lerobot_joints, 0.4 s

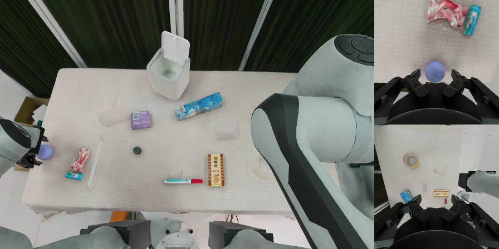R joints 0 -41 1 -155 0 113 45, 325 -249 305, -2 0 -100, -100 -1 2, 85. L joints 18 17 19 -148 -18 163 99, 329 538 29, 0 0 -100, -100 -1 0, 85. Camera 124 -20 853, 38 -1 -93, 2 -100 2
{"right_j1.pos": -0.4, "right_j2.pos": -40.6, "right_j3.pos": 0.6, "right_j4.pos": -154.6, "right_j5.pos": 0.5, "right_j6.pos": 113.0, "right_j7.pos": 44.5, "right_grip.pos": 100, "left_j1.pos": 18.0, "left_j2.pos": 16.6, "left_j3.pos": 19.3, "left_j4.pos": -147.9, "left_j5.pos": -18.3, "left_j6.pos": 162.7, "left_j7.pos": 98.7, "left_grip.pos": 100}

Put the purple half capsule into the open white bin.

{"right_j1.pos": -0.4, "right_j2.pos": -40.6, "right_j3.pos": 0.6, "right_j4.pos": -154.6, "right_j5.pos": 0.5, "right_j6.pos": 113.0, "right_j7.pos": 44.5, "right_grip.pos": 100, "left_j1.pos": 19.8, "left_j2.pos": 17.8, "left_j3.pos": 17.5, "left_j4.pos": -147.3, "left_j5.pos": -19.3, "left_j6.pos": 163.3, "left_j7.pos": 99.8, "left_grip.pos": 100}
